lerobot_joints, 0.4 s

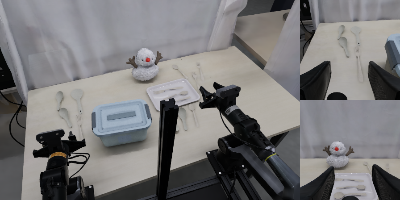R joints 5 9 -6 -1 2 0, 196 -282 267, 100 9 -2, 9 -100 2, 54. L joints -1 11 -7 2 23 1, 183 302 194, 92 1 -38, 0 -100 -4, 55. Camera -323 118 838, 66 -20 -72, -29 -96 0
{"right_j1.pos": 5.3, "right_j2.pos": 9.0, "right_j3.pos": -5.8, "right_j4.pos": -0.6, "right_j5.pos": 2.5, "right_j6.pos": 0.5, "right_grip.pos": 54, "left_j1.pos": -0.9, "left_j2.pos": 10.8, "left_j3.pos": -7.0, "left_j4.pos": 2.0, "left_j5.pos": 23.4, "left_j6.pos": 0.7, "left_grip.pos": 55}

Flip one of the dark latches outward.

{"right_j1.pos": 19.9, "right_j2.pos": 37.0, "right_j3.pos": -27.5, "right_j4.pos": -2.7, "right_j5.pos": 22.2, "right_j6.pos": 19.0, "right_grip.pos": 34, "left_j1.pos": -12.5, "left_j2.pos": 48.4, "left_j3.pos": -33.4, "left_j4.pos": 3.7, "left_j5.pos": 40.4, "left_j6.pos": -10.3, "left_grip.pos": 34}
